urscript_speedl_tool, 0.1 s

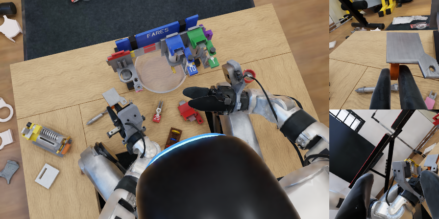R 59 554 152, -99 -17 1, -13 79 59, 52. L -146 687 161, -63 20 75, 77 25 58, 9. Camera 942, 0 97 22, 100 0 0

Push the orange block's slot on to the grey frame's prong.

speedl(in_tool([0.000, 0.000, 0.000, 0.00, 0.00, 0.00]), a=5) # right
rq_move(98) # right
speedl(in_tool([-0.049, 0.007, -0.018, 0.04, -0.23, -0.08]), a=5) # left
rq_move(255) # left
